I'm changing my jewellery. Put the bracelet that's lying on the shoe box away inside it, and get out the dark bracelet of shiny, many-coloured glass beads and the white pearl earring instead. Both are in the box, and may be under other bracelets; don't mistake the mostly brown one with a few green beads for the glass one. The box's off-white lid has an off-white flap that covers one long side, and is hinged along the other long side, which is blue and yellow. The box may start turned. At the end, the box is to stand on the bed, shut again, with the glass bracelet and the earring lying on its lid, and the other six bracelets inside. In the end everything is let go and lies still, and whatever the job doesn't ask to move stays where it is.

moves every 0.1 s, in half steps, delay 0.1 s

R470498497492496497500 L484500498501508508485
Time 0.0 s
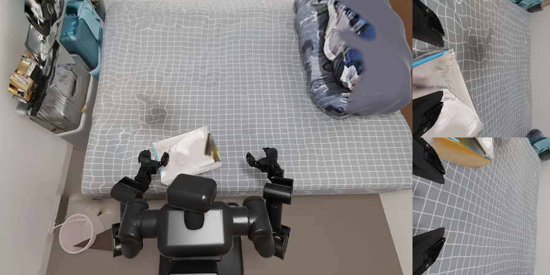C570 R566793341475559577595502530082e570777221 L429788340511556582599501486082e405779220

R440496495485492494500 L468500495500516516484
R421486498485488494500 L455504493499516522487
R421488498493486495500 L455502493499516520477e398430478
R453488501493494495500 L473502494500510512482e426444483
R454492497485496494500e622436577 L469506493498510514487
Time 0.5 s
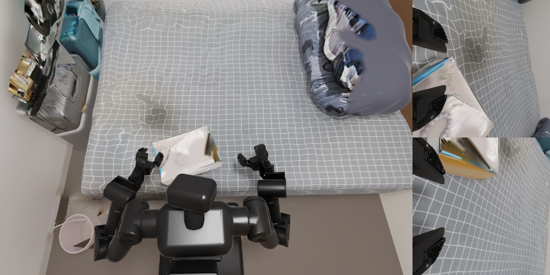C570 R551793340471567569593502538082e576777231 L422788339514557581596513474061e389769217

R458488500477498488500e641416613 L467504493498516516494
R432482492474494488500e653390635 L457502493499518520483
R417472485470494487500e659362652 L457504491501518522484
R413472475464496486500e642348669 L457504489499518522487e449420478
R418480467458498483500e610356679 L462508486499518520485e459424478
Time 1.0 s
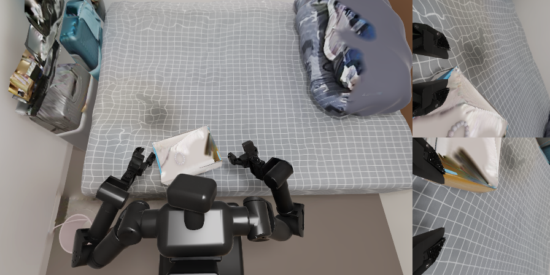C570 R536792342467570564589500546082e591768244 L414788337517559579588527460040e376754212

R431494463454502481500e570374679 L464510484499518520488
R442506467455502477500e529400666 L467514479497518520491
R447512478463500476489e492432642 L471514477499518520492
R439508489476496482489e468462617 L476516474499518520495
R428500495485492490490 L481520469497518520500
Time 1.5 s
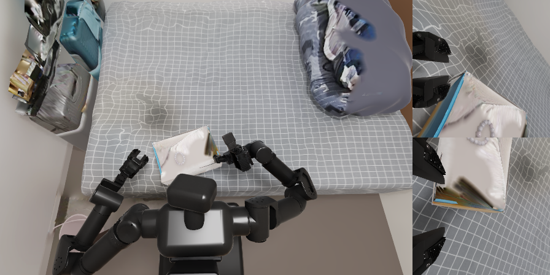C570 R517790336473586543588504548080e599751275 L407789333520562576574541447025e370739206

R426498495489492494484 L482520469499518520500
R426498497491494495488 L485522465499518520500
R426500495491494495492e453476568 L485526463497516520500
R426500495490494497484e456466566 L485524463497518520500
R430498497493494495487 L485522463499518520500
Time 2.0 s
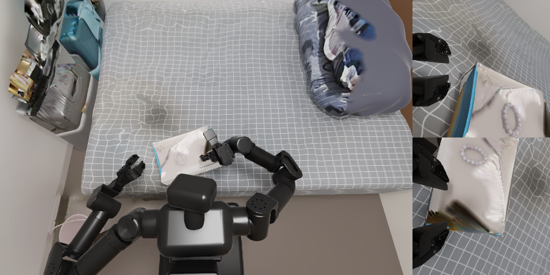C570 R499789335475591532585505552061e586749294 L403794326521566572556552436024e370728200

R428500495493496495490 L483524465499518520500
R428500495492496497482 L485524463497518518500
R430502497492496497485 L485522463499518518500
R434502496492496497488e445468544 L487520468499516518500
R458500498496498497495e469462534 L491516478498510512500
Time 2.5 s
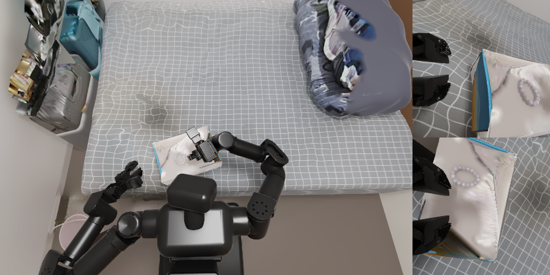C570 R480789333477594524583507555039e572744307 L401798318521570569535560428024e371720196

R469500501499498496485 L496512483498508510500
R468502499496498497486 L498510484498508510500
R464500497496498497489 L498508484499508508500
R474500500498498498495e481458521 L500506488501508506500
R478500499e490448523 L498508490501506506500
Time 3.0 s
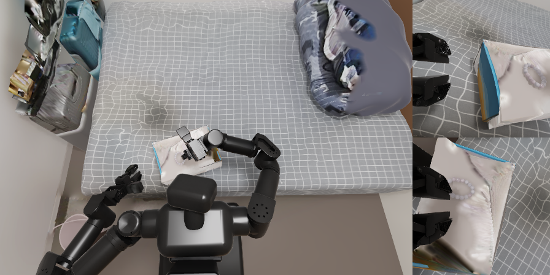C570 R471790332478595521582507556024e564738312 L400801314521572567524562426023e371716196

R489498504500500498500 L497506491499504506500
R490500500 L499506492
R486500500e490466513 L501504494499504504500
R486500498498498500500e490454515 L499504494
R490498502 L501504494499504504500
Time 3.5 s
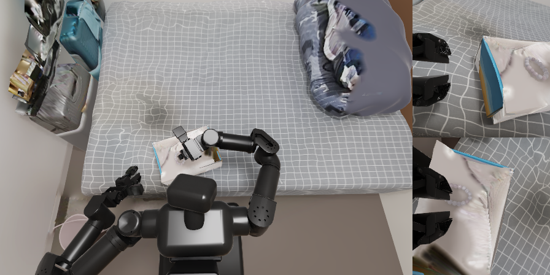C570 R467790332478596519582508557023e562730316 L400802312520573566519563425023e371715195

R490500500 L499504494
R494500499e493478507
Re497478506
hold
hold
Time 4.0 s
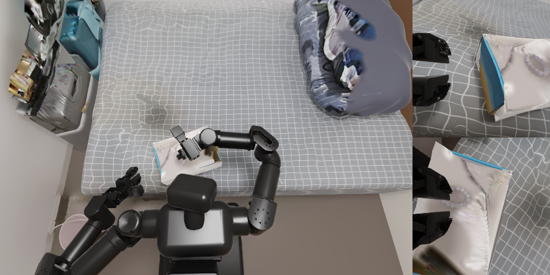C570 R466789332478596519582507557023e560725317 L400803311520573565517563424023e371714195

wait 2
R493530505 L506508487500510510500
R488558512 L510518473501518518500
R489566506 L515522470500518516500
R493546503e484504502 L522526465497522520500
R493534503e487498504 L526528460498526526500
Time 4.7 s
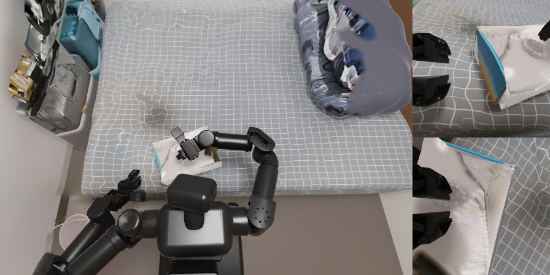C570 R464799334478596519582507557023e559728317 L401806307518575564501565424023e371711196

R495522507 L531532454498528526500
R495518503 L532534452498528526500
R496510499498500498478 L529534454498526528500
R498506498498500498478 L532534452498526526500
R498502500500500500484 L534532453496528526500e489510517
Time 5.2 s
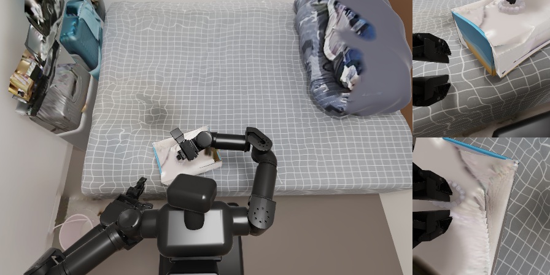C570 R463803335479596519582507557014e557728318 L408813297514579560466561428023e367708201

R500500502500500500489 L534532453496528526500e489518517
R500500500500500500489 L535528467500526526500
R500500500500500500489 L539528472498528526500
R502470498 L547524485498528526500
R507442495 L552520494500528526500
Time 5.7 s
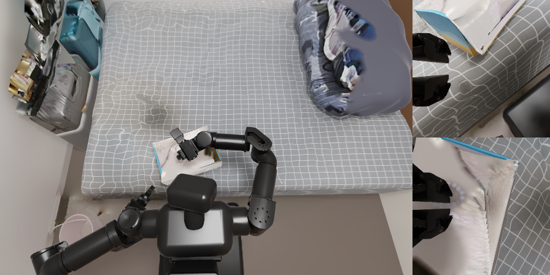C570 R463802334479596518582507557012e557728318 L416820287508583556435547440023e363714207

R504452503 L536510501502516514500
R504452501e507460505 L536510505502516514500
R507444495e509452505 L539512508501522522500
R504452503 L535508509502518514500
R501480504 L532506513502514514500
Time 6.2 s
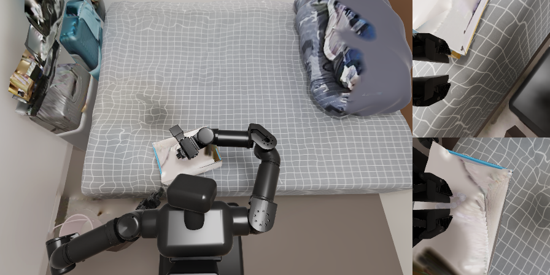C570 R464790333479596518582507557012e559720319 L426823287503584555418533454023e362728213

R502496502 L533510507499516518500
L535506511502516514500
Re502478502 L519504509503510509500
Re500474502 L515504506501508508500
R504498503 L516506504500508510500
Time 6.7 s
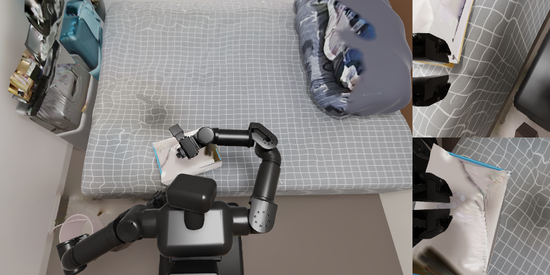C570 R464788333479596519582507557012e559717319 L433825288500584555409523464023e367738211

L517504507501508508500
L514504504501506506500
L509502505501506506500
L510504502499506506500
Re498482502 L510504503501504506500
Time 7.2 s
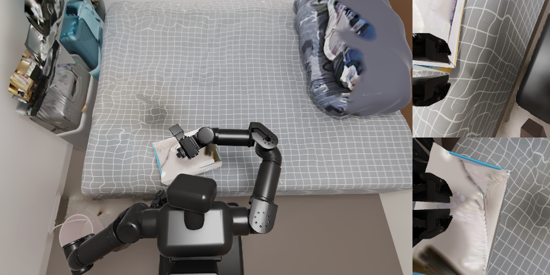C570 R465788333479596519582507557012e559716319 L437826289498584555406517471023e370744210

Re498482502 L510504503501504506500
L506502503e500512510
Le496504512
hold
hold
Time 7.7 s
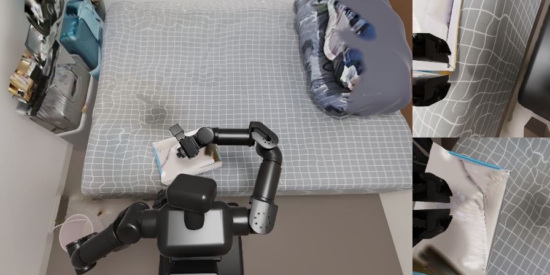C570 R465788334479596519582507557012e559714319 L439826289497583555405514473023e371747211

hold
hold
hold
hold
hold
R527500510500496500490 L496506512
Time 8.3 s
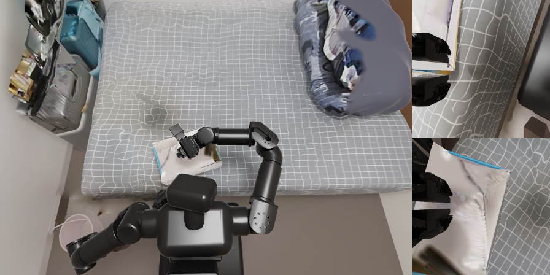C570 R465788334479596519582507557012e560713319 L438826289496583555405514473023e371747211

R553500522498494502490 L492512523
R572502533498494500490 L489512531
R547500523 L492506523
R547500523498496500490 L495506521
R559500525496494501490 L497508522
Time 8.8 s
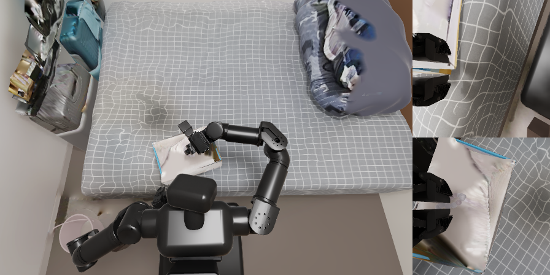C570 R476789337477596516579509561012e568712316 L437829294496584555405514473023e371749213

R573500536498496502490 L496508526
R547498523e528508488 L497504518
R547498523498496500490e524510488 L498502516
R557502525496494499490 L498502514
R571502535496496501490 L498502516
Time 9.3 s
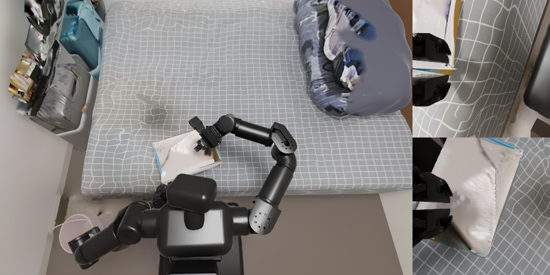C570 R490789343476596512575511566012e576713313 L436830298496584555405514473023e371751215

R547500521 L498502510
R547500521498498500490 L501500506500500500477
R557502523498494502490 L502500502500500500477
R574502532498496502490 L500500502500500500484
R548500519
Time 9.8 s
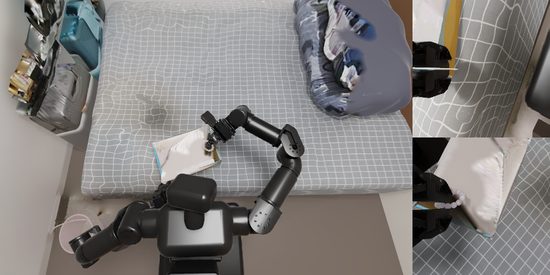C570 R504789349475596508571513569012e582713310 L436831299496584555405514473004e372752216

R544498519496496499490
R557502523496494501490
R566500528496496501490
R546500517e516482490
R534498513498498502490e513472492
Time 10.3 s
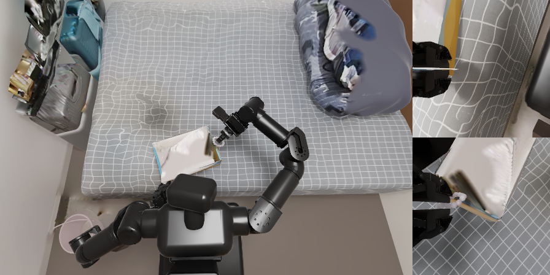C570 R518790355474596504568516572012e585714308 L436831299496584555405514473004e372752216

R542500517500496498490
R540500514
R527500510498498500490
R523498510e507474495
R519498507500498502490e507468493
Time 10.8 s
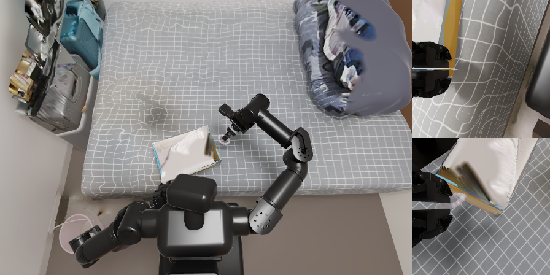C570 R525790358473596502566517573012e588710306 L436831299496584555405514473004e372752216

R521500507
R517502505
R514500504498500498490
R515500506e500478498
R515502506500498500490e501476496
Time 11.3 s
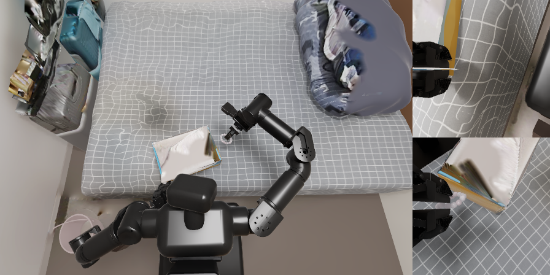C570 R529790359473596501565517574012e589706305 L436831299496584555405514473004e372752216

R511500506
R508500501
R504500501
hold
hold
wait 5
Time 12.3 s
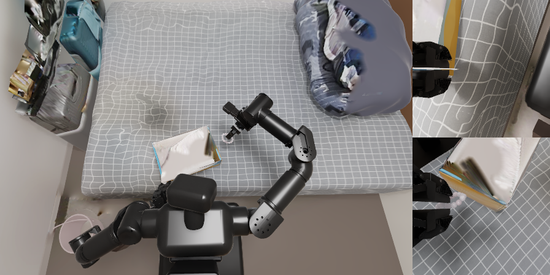C570 R530790360473596501564517575012e589703305 L436831299496584555405514473004e371751216

L505474491488500496506
L509450481475500490500
L513426482470502487500
L513418484467502489500
L512412490465502489500
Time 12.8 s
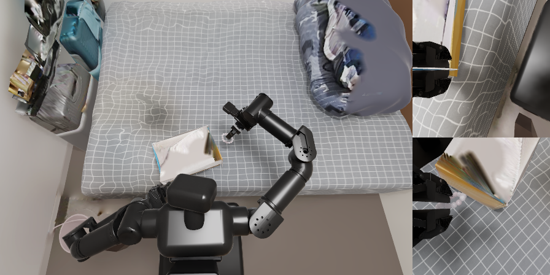C570 R530790360473596501564517575012e589703305 L437821295502593538406514469004e366747223

L511410496466502487500
L505406505470500487500
L502404512474498488500
L501404520475498490500
L498406524477498492500e480448580
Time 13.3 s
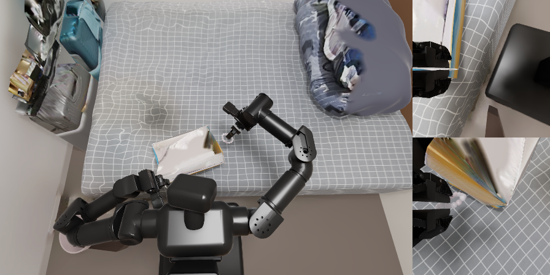C570 R530790360473596501564517575012e589703305 L439799292513599506408514463004e361741240

L495406532483498493500e483444574
L489410533486498498500
L490414539490496498500
L495414544494494499500e507490560
L493418547496494501500e499452561
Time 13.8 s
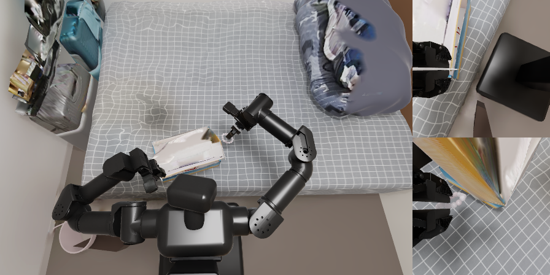C570 R530790360473596501564517575012e589703305 L437777299517598490410512458004e359736256

L486420550
L481426558499496504500
L481430560499496506500
L478434565499496508500
L476438567501496508500
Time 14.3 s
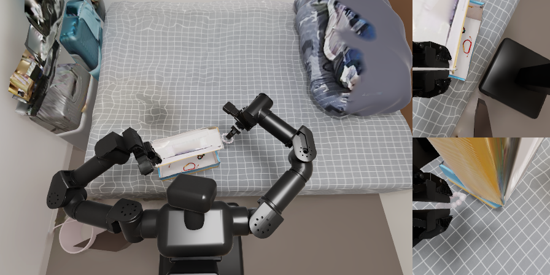C570 R530790360473596501564517575012e589703305 L434759313515598488412508454004e360721270

L476448567503496509500
L476456563503498509500
L479470547501498506500
L476478549503498507500
L471484558503498507500
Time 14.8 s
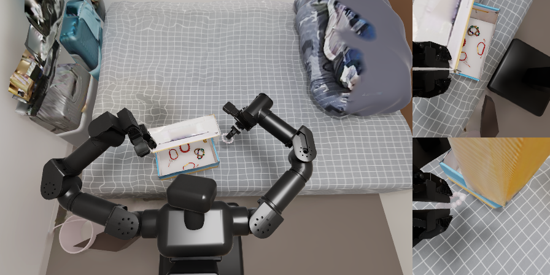C570 R530790360473596501564517575012e589703305 L429747328510599489412504452004e363706278

L474488551
L472492550501498506500
L469492558503500507500
L472494550503498507500
L470500552503498507500
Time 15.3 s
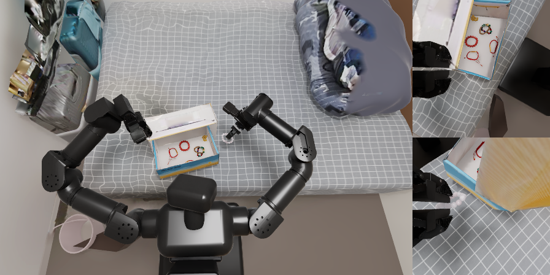C570 R530790360473596501564517575012e589703305 L422744342507599492413502451005e366699283

L469504554505500509500
L470504550503500507500
L484504526e513474508
L487506520501500504500e511472506
L485506522501500506500
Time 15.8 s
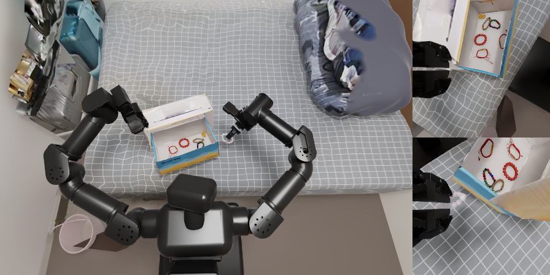C570 R530790360473596501564517575012e589703305 L417743353503600496413501451005e370695287

L482506524501500504500
L485508520501500504500
L488510514e510478503
L490510511e510472502
L489504508499500504500
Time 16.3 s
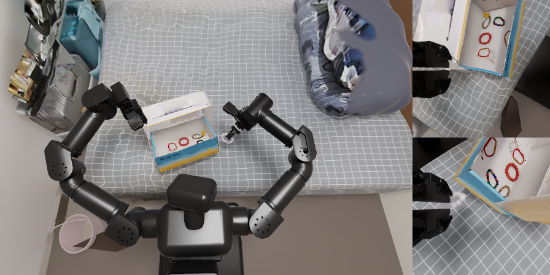C570 R530790360473596501564517575012e589703305 L415744358501600497413500451005e373692289

L488504510
L490506511501500504500
L491508507e508478499
L494508501e507478497
L494502497
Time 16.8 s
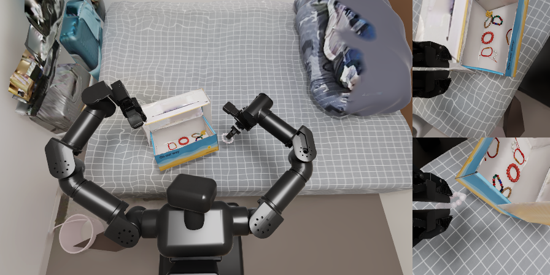C570 R530790360473596501564517575012e589703305 L414744361499600499413499451005e375688290

L494504497
L496504497
L496504497
L496504497
L498504500
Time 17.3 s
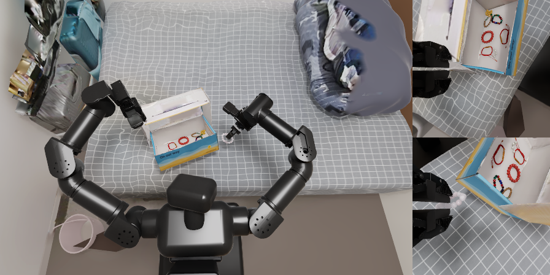C570 R530790360473596501564517575012e589703305 L413744360499600499413498451005e375687290

hold
hold
hold
hold
hold
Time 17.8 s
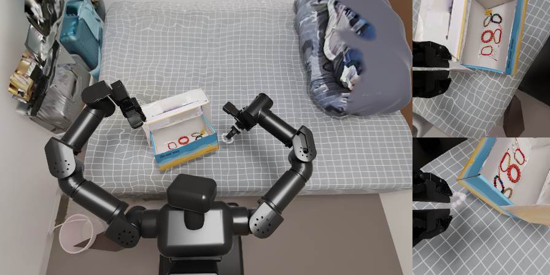C570 R530790360473596501564517575012e589703305 L413745360499600498413498451005e375687290

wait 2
L505494495
L510490489498500498500
L512486486
L512484486e502472488
L512484488500498498500e506468489
L509486491
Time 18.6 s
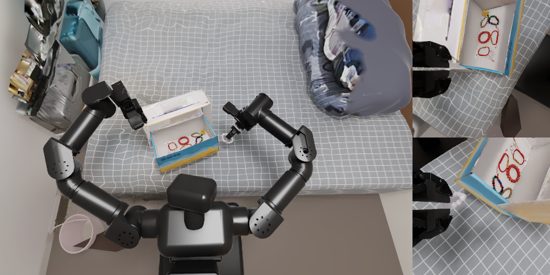C570 R530790360473596501564517575012e589703305 L415743357500600497413498451005e375685288

L509488491
L509492495
L504494499e507484497
L502496500e507484497
L502496500
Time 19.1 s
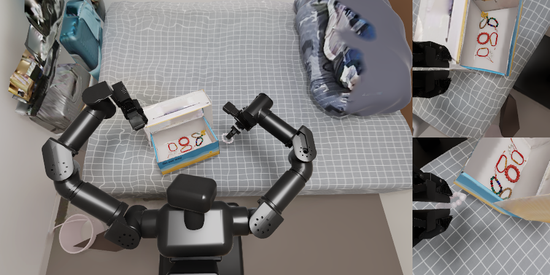C570 R530790360473596501564517575012e589703305 L416742356500600497413498451005e376681287

hold
hold
hold
hold
L505492493498500498500
L506488485496498497500
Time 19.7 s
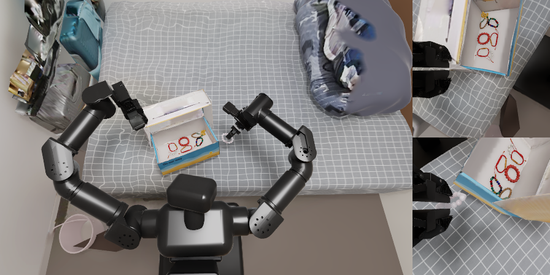C570 R530790360473596501564517575012e589703305 L417741356500600497413498451005e376680287

L507488479494498497500
L507490481e504480488
L504494488e507476491
L502496488498500500500
L502498486496500499500
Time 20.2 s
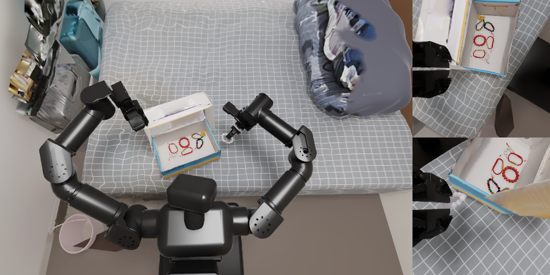C570 R530790360473596501564517575012e589703305 L419738352502600494413499450004e377677285

L502500486
L502502488496498499500e507482493
L502502486494498497500e507478491
L498500490
L497500493
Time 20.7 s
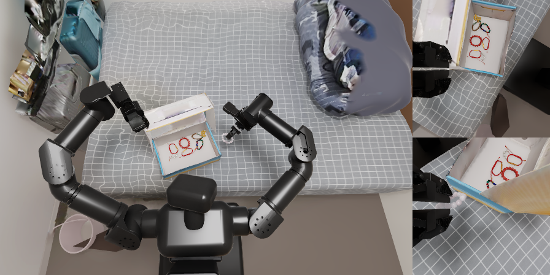C570 R530790360473596501564517575012e589703305 L420738349504600491414499449004e377674283

hold
hold
hold
hold
R476492482501508496490
R455484465501516494490
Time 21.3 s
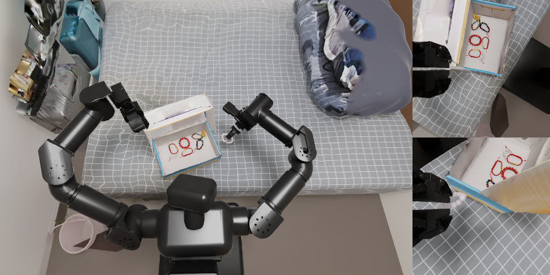C570 R530790359474596501566517573012e589703305 L420738349504600491414499449004e377674283

R443478461501516492490
R445484465503516492490
R442490467503516490490
R444494467503516490490e480470509
R440500471503516490490
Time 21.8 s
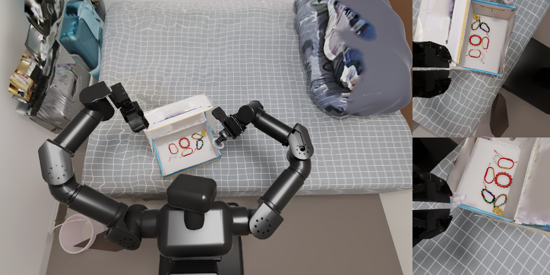C570 R515786349480598506578512562012e585701307 L420738349504600491414499449004e377674283

R439506473503516490490
R437510472501514492490
R435512474501514492490
R435514476501516492490
R436516472501516492490
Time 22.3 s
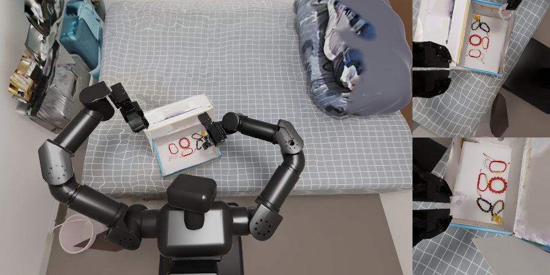C570 R499787343488599511587505549012e577698311 L420738349504600491414499449004e377674283

R441532475501512492490e454530525
R445546477501508494490e454544525
R446550480501508496490
R457556487
R467566491
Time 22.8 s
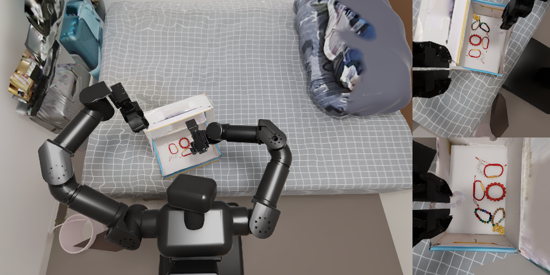C570 R485796339494599513592500539012e566705317 L420738349504600491414499449004e377674283

R475572494
R475570494e473560506
R478570497e475564504
R477572494
R490570502
